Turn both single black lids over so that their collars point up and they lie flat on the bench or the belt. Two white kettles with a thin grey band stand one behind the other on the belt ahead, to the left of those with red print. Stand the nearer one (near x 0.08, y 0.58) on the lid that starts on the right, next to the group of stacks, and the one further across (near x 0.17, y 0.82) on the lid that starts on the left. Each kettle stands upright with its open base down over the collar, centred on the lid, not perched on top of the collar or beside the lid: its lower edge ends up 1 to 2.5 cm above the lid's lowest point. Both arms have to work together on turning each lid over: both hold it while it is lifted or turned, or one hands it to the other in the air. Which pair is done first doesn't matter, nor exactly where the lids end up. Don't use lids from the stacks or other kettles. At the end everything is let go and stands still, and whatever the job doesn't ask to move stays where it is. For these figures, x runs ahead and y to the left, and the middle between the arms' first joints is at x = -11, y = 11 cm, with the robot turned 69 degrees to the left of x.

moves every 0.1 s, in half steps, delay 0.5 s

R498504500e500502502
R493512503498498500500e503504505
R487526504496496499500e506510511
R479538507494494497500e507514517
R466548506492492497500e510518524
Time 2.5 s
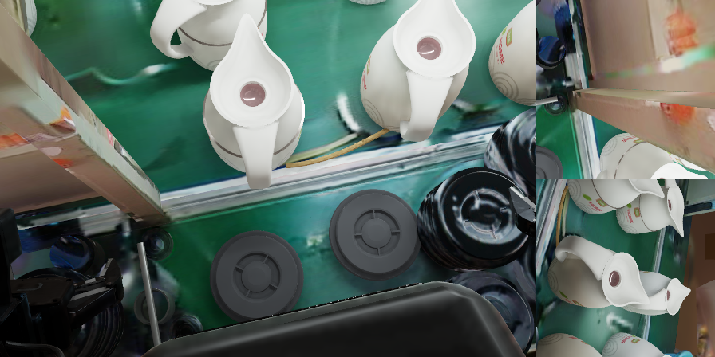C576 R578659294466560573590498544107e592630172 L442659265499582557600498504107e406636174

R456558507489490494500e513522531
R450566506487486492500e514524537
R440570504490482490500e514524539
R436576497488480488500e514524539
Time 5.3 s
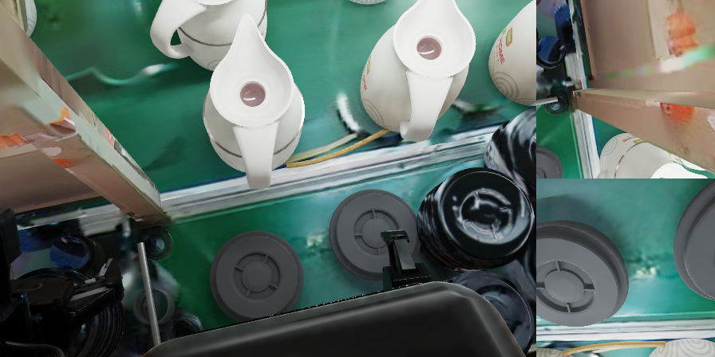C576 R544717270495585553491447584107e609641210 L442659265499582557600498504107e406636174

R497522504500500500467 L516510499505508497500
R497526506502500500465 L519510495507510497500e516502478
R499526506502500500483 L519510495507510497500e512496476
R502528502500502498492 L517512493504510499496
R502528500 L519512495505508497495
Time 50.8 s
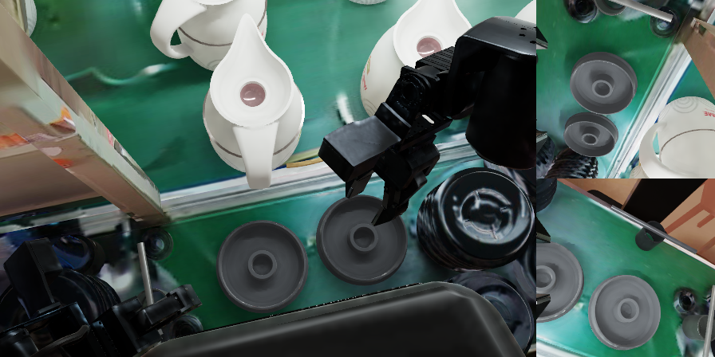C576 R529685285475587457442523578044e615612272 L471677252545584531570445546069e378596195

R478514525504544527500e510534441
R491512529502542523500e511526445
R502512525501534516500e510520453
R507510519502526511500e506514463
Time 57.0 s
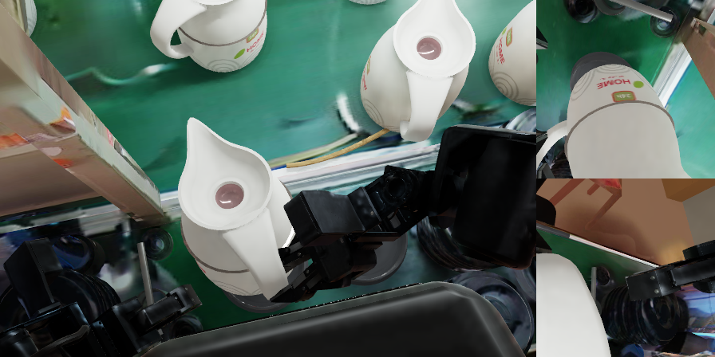C576 R500676258433561458463521590022e615629255 L471677252545584531570445546069e378596195

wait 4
R507508493502500500490
R514514488504498501490
R512520490
R505524493
R505524493
R506520487
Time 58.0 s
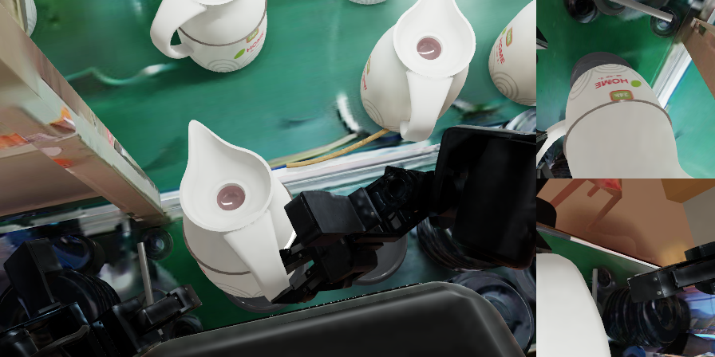C576 R501677258433561458463521590022e615629255 L471677252545584531570445546069e378596195

R509510481
R512506476
R510506475504500501490
R510510475506500503490
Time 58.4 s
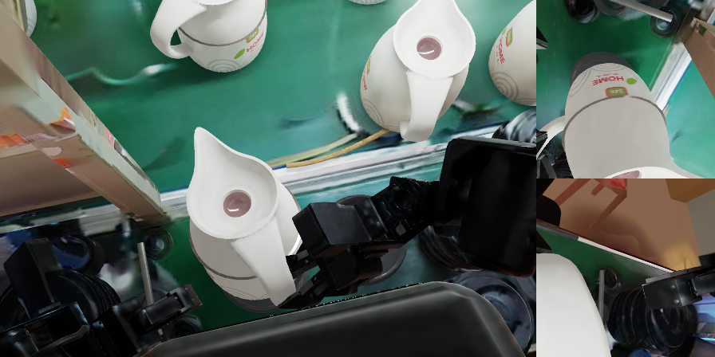C576 R503681256434562458462520590022e617628253 L471677252545584531570445546069e378596195

R508514477507500505490
R510520477509500506490
R510520477509500506490
R510520477508500503490
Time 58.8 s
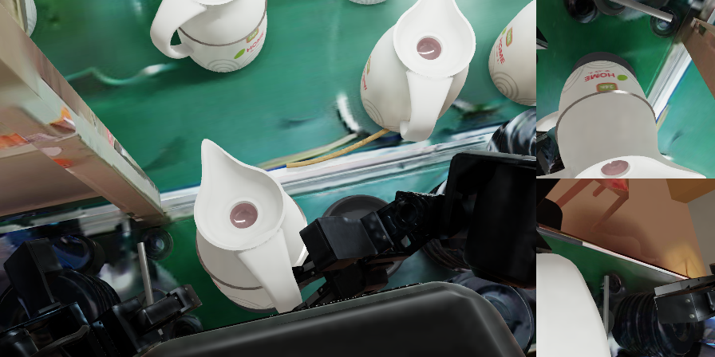C576 R505683253434562459462520590022e619627251 L471677252545584531570445546069e378596195

R507514485
R504512487504500503490
R504514490507500505490
R506514487508500503490
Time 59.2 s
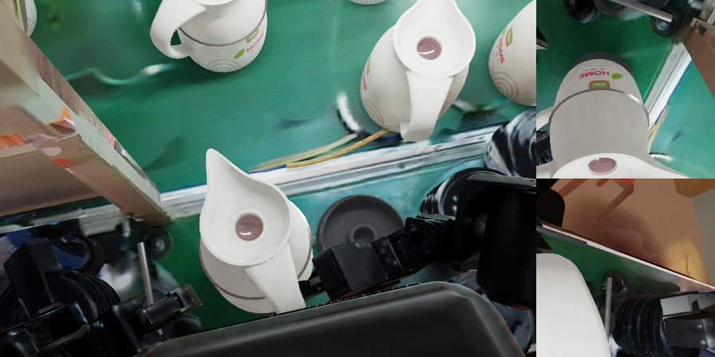C576 R506686249431563463461512591022e622625248 L471677252545584531570445546069e378596195

R506512487506500503490
R504510489505500505490
R504512490506500503490
R504512490506500503490
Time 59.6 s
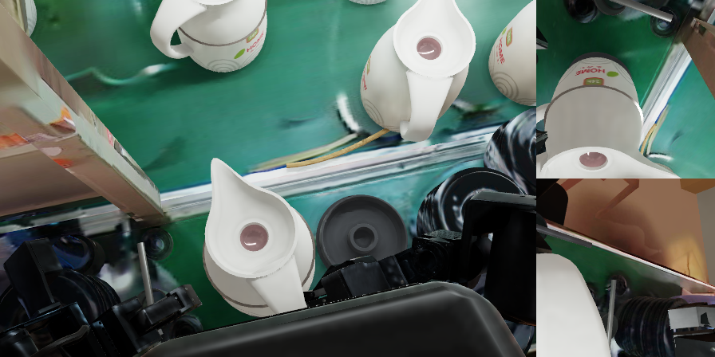C576 R508689246430563466461507592022e623624245 L471677252545584531570445546069e378596195

R501508492
R503508492504500503490
R501508494506500503490
R501506494
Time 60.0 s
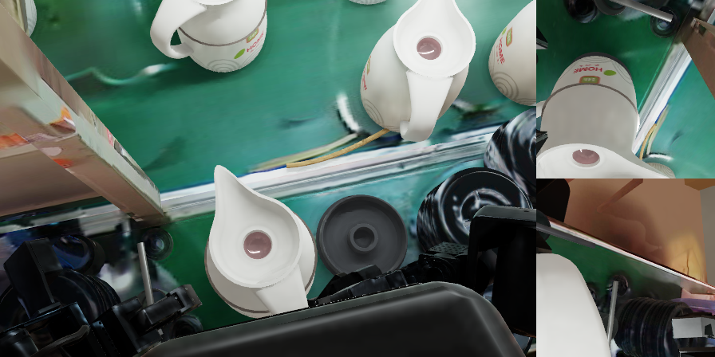C576 R509692244429563468461502592022e625623244 L471677252545584531570445546069e378596195

R501506494504500503490
R501506496506500503490
R501506494
R501506494504502503490
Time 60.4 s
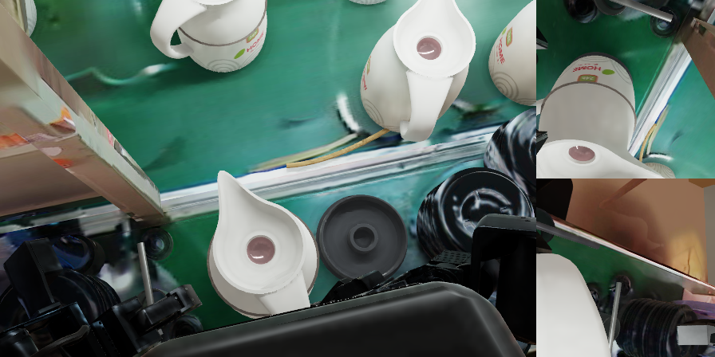C576 R510694243428562470461498592022e625623243 L471677252545584531570445546069e378596195

R501506496506502503490
R501508494
R501508494504500503490
R499506496506500503490
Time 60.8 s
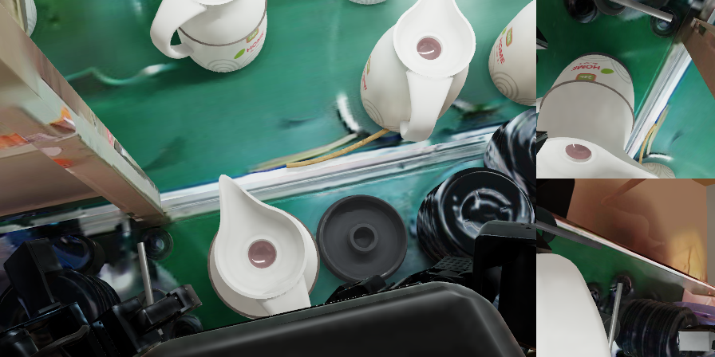C576 R510695242427562472461496592022e626622242 L471677252545584531570445546069e378596195

R499504496
R498500498502500502523
R496498497502500502523
R498500498500500500518
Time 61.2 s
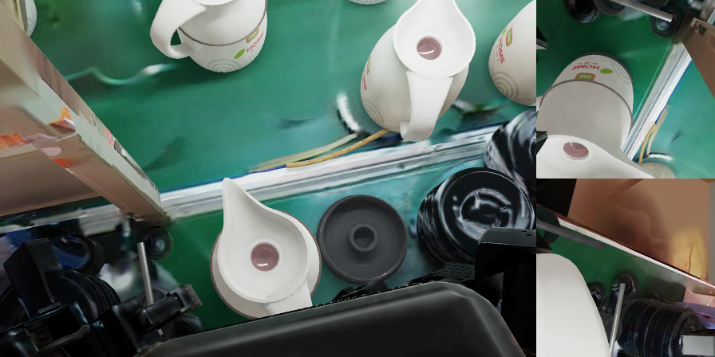C576 R511697242426562474461493592022e626622241 L471677252545584531570445546069e378596195

R502504498500500500505
R504506499
R504506499
hold
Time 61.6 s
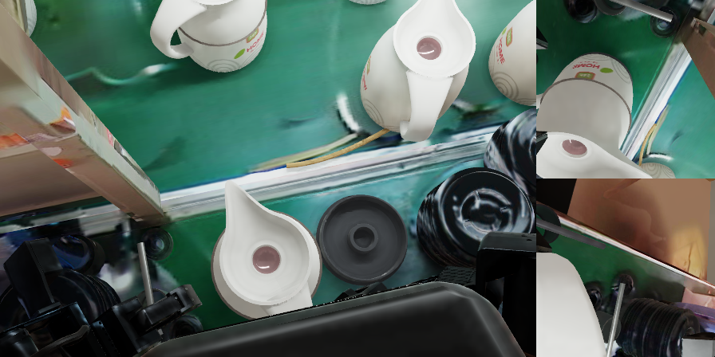C576 R510697241425561475461490592032e626622241 L471677252545584531570445546069e378596195

hold
hold
hold
hold
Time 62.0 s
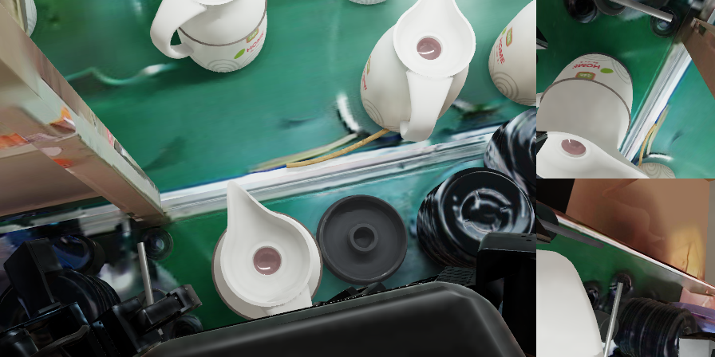C576 R510697241425561475461490592043e626622241 L471677252545584531570445546069e378596195

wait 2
R508494503e506490503
R531478511500498500500e520460512
R559454520e535422518
R580434530502496498500e545388520
R586418533e542368513
R580410532503500496500e534360504
R568414528e521368493
R548426526502504498500e510394488
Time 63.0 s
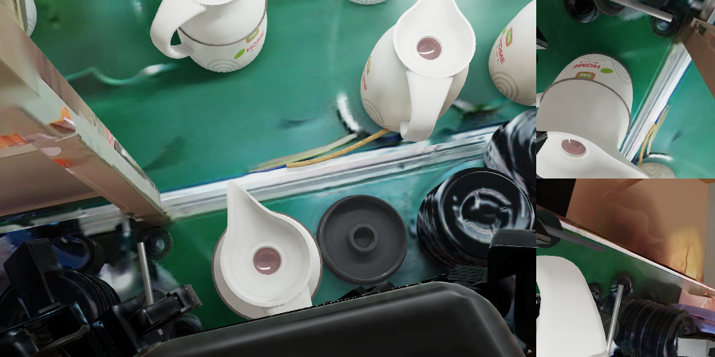C576 R515694241425560474461490591043e629616242 L471677252545584531570445546069e378596195

R528454515e504432490
R511482504e501472494
R502494500
hold
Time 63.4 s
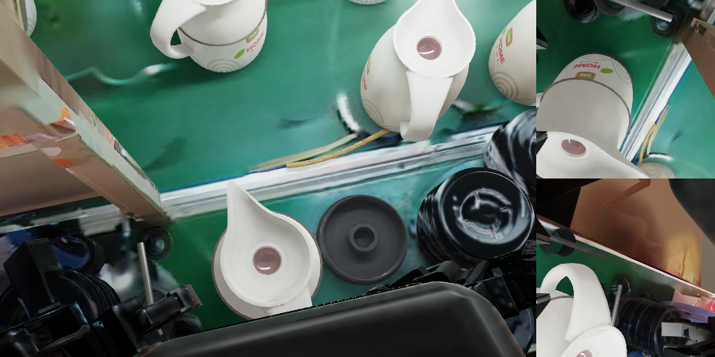C576 R532675247425561473460491591043e636591244 L471677252545584531570445546069e378596195

hold
hold
R495500507502504502500e500504500
R485506530501512504500e500520502
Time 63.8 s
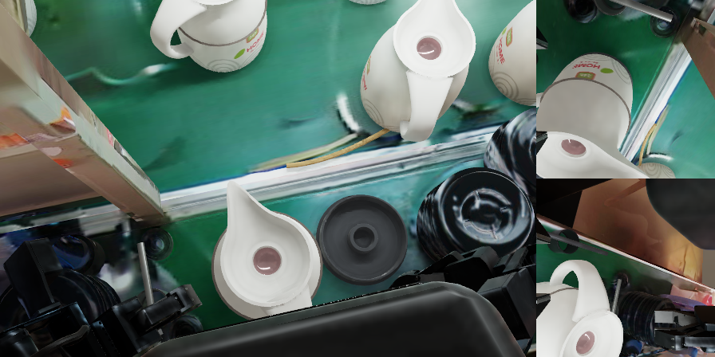C576 R535670249425562475461491592043e637580242 L471677252545584531570445546069e378596195

R469514562500524510500e499542508
R456520592500534514500e493562515
R448526615498542514500e488578522
R439530634497548516500e478590533
R429534646497552518500e464600543
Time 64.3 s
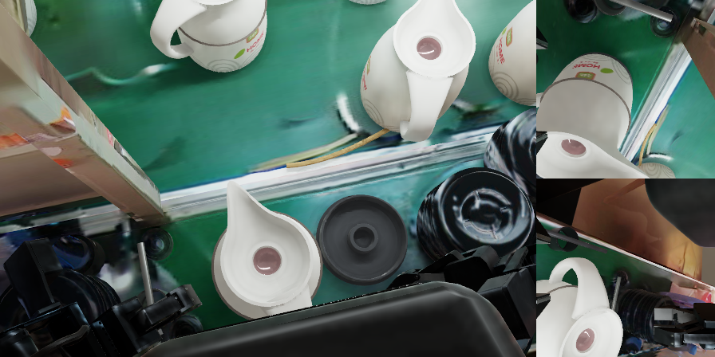C576 R534670251424560478465490593043e637582243 L471677252545584531570445546069e378596195

R421540653495552515500e450602556
R413540652492550513500e433596570
R406540646490546509500e418586579
R400538637491542505500e402574585
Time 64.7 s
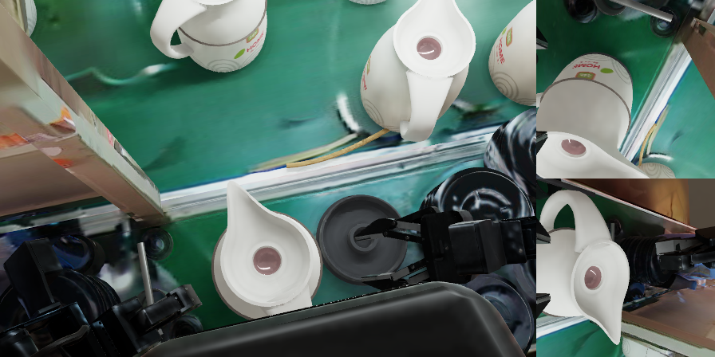C576 R524675274415552502497490599043e634596247 L471677252545584531570445546069e378596195

R393534626492540501500e390558589
R390528609493534495500e379540589
R391518593495528491500e376520584
R395506580498524488500e376504576
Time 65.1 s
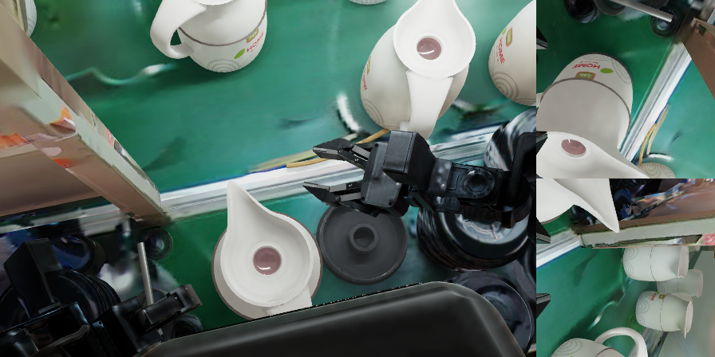C576 R509685305418546533536498593043e621614259 L471677252545584531570445546069e378596195

R403498567499520484500e379492567
R414488554503516484500e389482554
R426482544505512485500e404476542
R442482533504510487500e420476531
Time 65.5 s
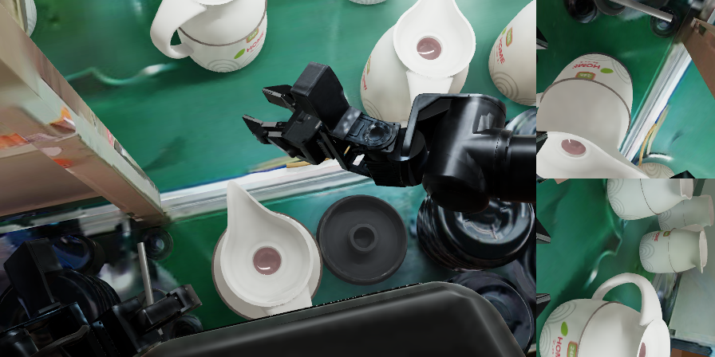C576 R492692326430551549559503581043e603623274 L471677252545584531570445546069e378596195

R458480523504508490500e440480520
R476488512503504494500e465486512
R489494506e485494506
R497500504
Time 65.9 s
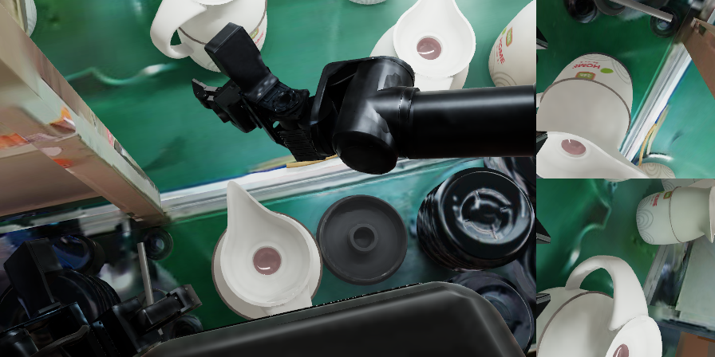C576 R475693339445559559571497571043e581622286 L471677252545584531570445546069e378596195

R498500502
hold
hold
hold
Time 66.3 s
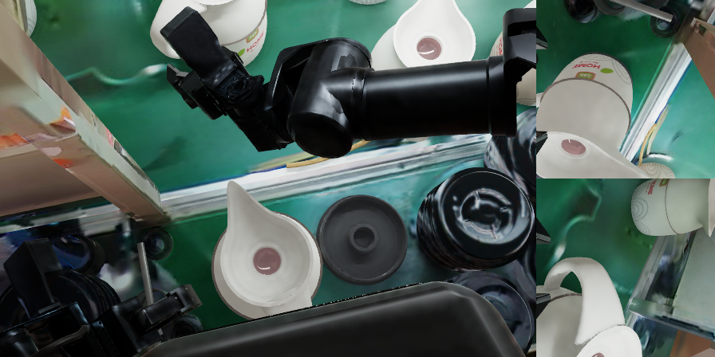C576 R468691343451561562574491567043e570619290 L471677252545584531570445546069e378596195

hold
R493504507
R484510513
R481514515500502500500
R483516515
R483518515
R485516516
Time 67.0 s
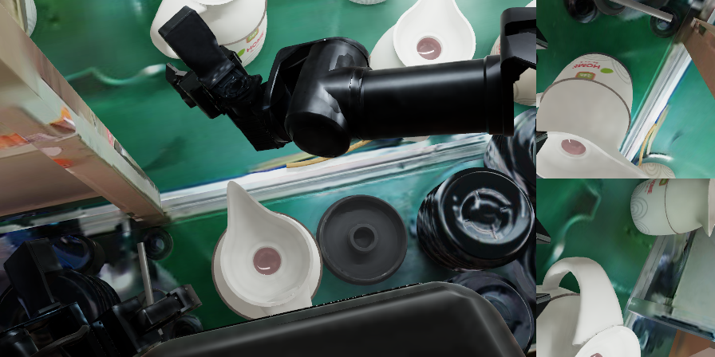C576 R468691343451561562574491567043e569619290 L471677252545584531570445546069e378596195

R485518516
R485518516
R485518516
R485518516
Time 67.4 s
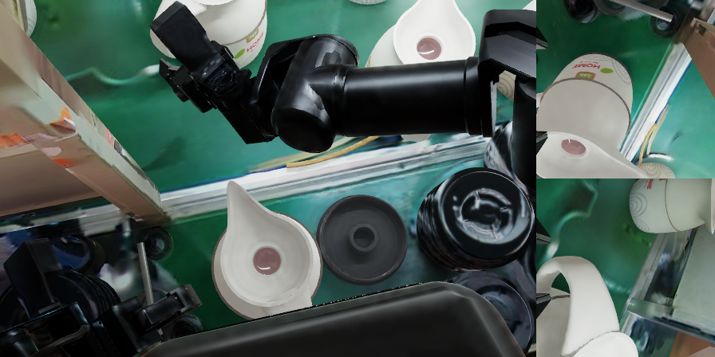C576 R464694347452561563574491566043e563620290 L471677252545584531570445546069e378596195

R485520516
R485520514
R485520514
R485520514
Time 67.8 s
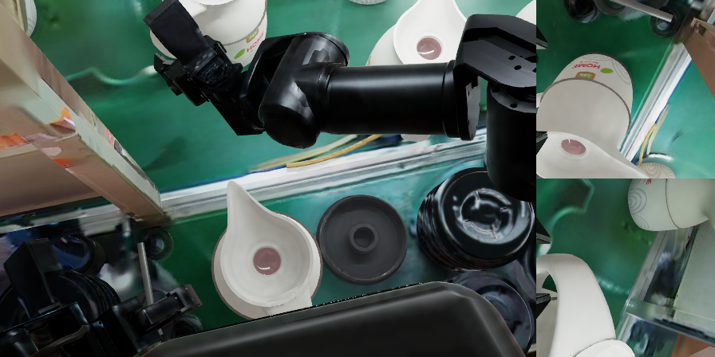C576 R461697351452561563575491566043e557622288 L471677252545584531570445546069e378596195

R491514507
R496506499
hold
R500502498500500500460
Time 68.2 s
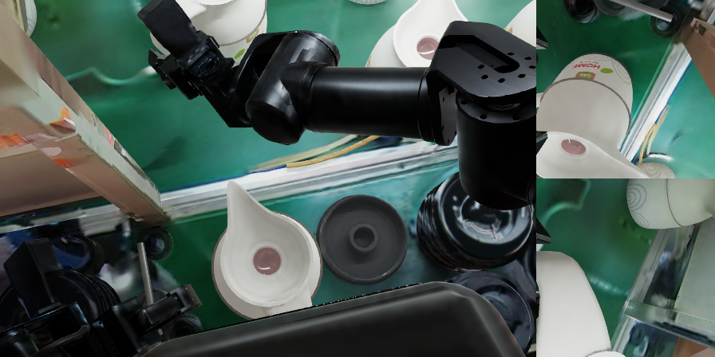C576 R459700354452561563575491566043e552623287 L471677252545584531570445546069e378596195

R500502498500500500460
R500502498500500500469
R500502500500500500478
R500502500500500500478
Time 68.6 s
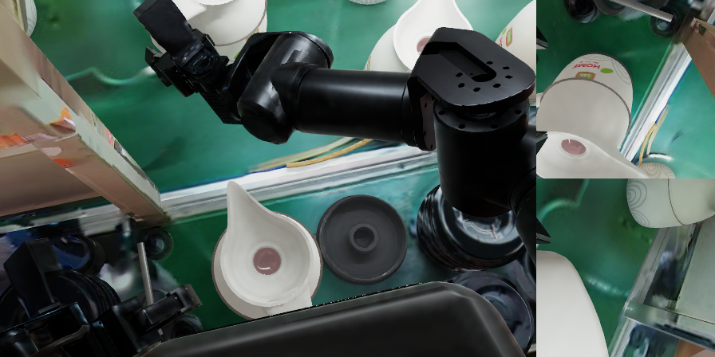C576 R457702356452561563575491566043e548624286 L471677252545584531570445546069e378596195

R502502500500500498478
R502490498
R505478497
R504468499
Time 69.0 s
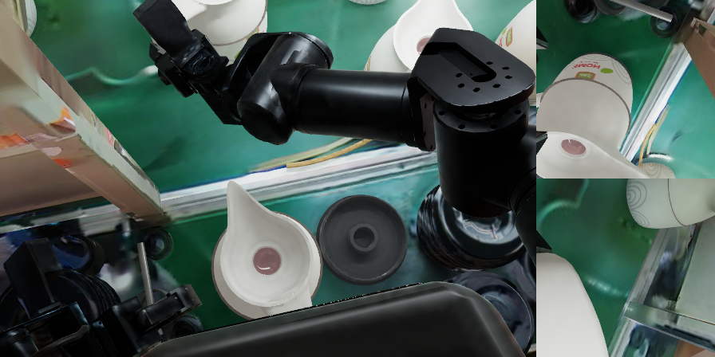C576 R457702356452561563575491566023e548624286 L471677252545584531570445546069e378596195

R501458504
R499454508
R499454508e523492508
R499454508e523494508
R499456506
R497470504
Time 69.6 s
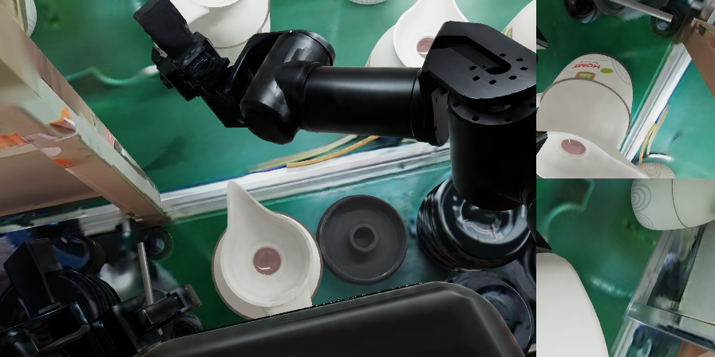C576 R459700353453563562574490566023e552622287 L471677252545584531570445546069e378596195

R496476510
R496482510
R496484511
R496484511
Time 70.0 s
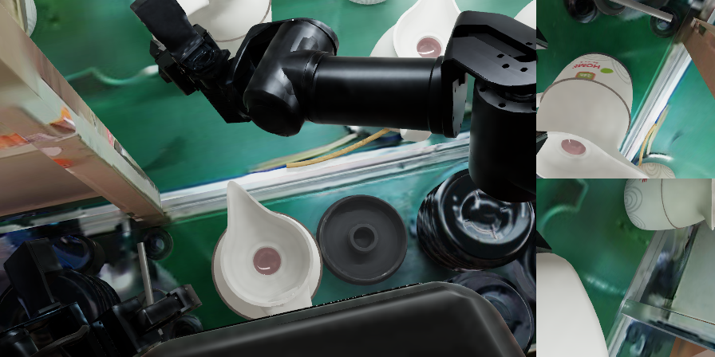C576 R459695353453563562574490566023e555621289 L471677252545584531570445546069e378596195

R496484510
R495488507
R497492504
R497496504
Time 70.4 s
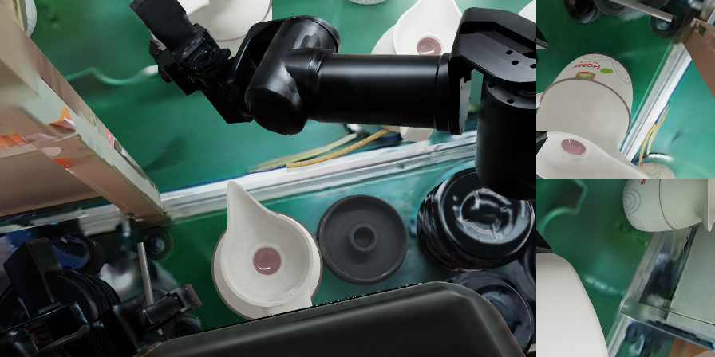C576 R460693353453563562574490566023e556620289 L471677252545584531570445546069e378596195

hold
hold
hold
hold
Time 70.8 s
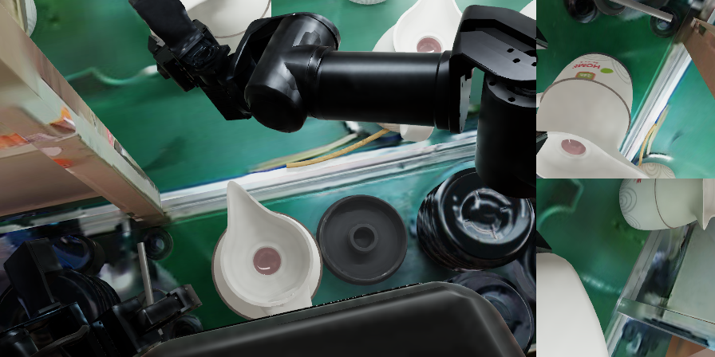C576 R459692354453562563574490566023e556620289 L471677252545584531570445546069e378596195

R504500499500498502490e508500501
R515504496499494504490e524502500
R534512494497488504490e545506499
R553520487495484503490e565508497
R571522476495480505490e586506494
R585520464493476507490e604504487
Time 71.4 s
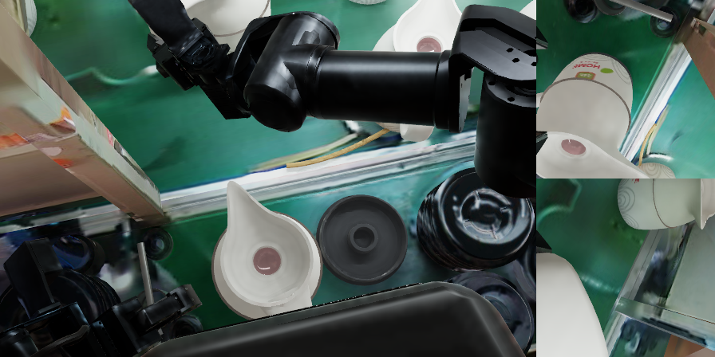C576 R459691354451561563574491566023e558620289 L471677252545584531570445546069e378596195

R598520450493470507490e615500479
R608512435493468507490e623494468
R617504418491466507490e629486457
R623496399491462505490e631476447
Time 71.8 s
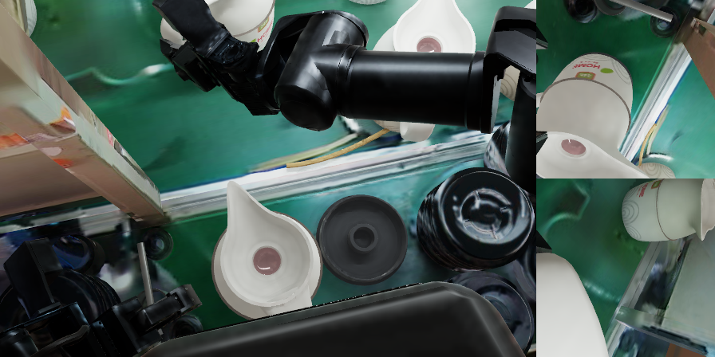C576 R465692352443560556567494574023e567621289 L471677252545584531570445546069e378596195

R627488386491460503490e626466436
R627480371490460500490e620456429
R627472363488460500490e610446423
R622466356488460498490e597440419
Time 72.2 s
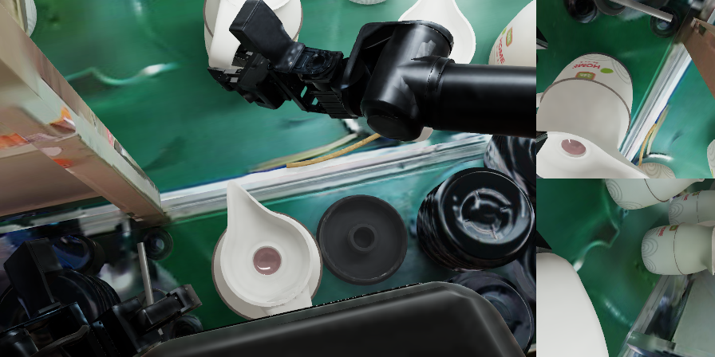C576 R486694337426558534543502590023e593619283 L471677252545584531570445546069e378596195

R615464359489462494490e583436419
R604460364489464494490e568436422
R590460373489468494490e555438428
R578464387489472494490e541442438
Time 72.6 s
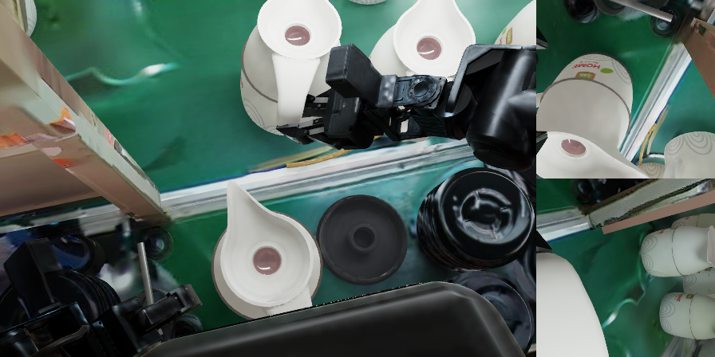C576 R511689311419559505512509599023e616610270 L471677252545584531570445546069e378596195

R562468407491478494490e529450448
R544476430493484495490e519462461
R526486456494490497490e510478477
R510492479e504492490
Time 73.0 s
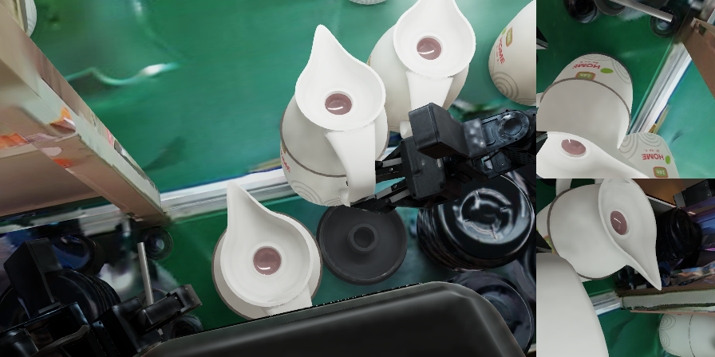C576 R530683286423561481487514598023e630600257 L471677252545584531570445546069e378596195

R502496490
R499498494
R499498494
R499500494
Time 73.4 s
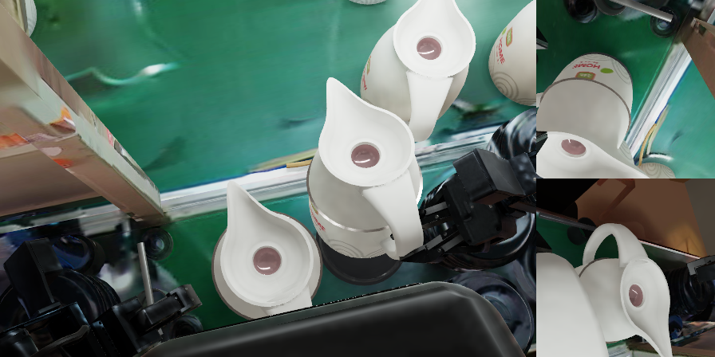C576 R541677270430563467473520594023e635591248 L471677252545584531570445546069e378596195

R499500496
hold
hold
hold
R499508492500502502490
